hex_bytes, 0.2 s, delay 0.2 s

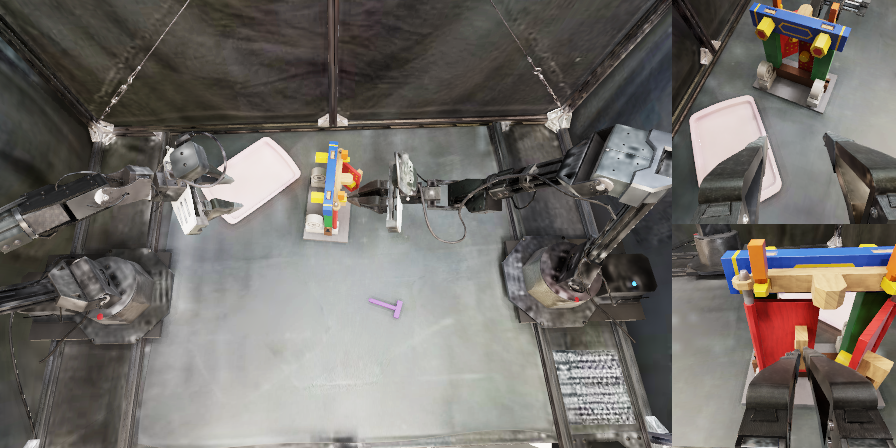R 44 768 352, -96 25 8, 8 0 100, 0. L -188 667 313, 71 64 28, 36 0 -93, 50. Camera 869, 1 94 35, 100 -1 0

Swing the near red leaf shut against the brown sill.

7FC80A7D1800800800FFF800800800800800800309
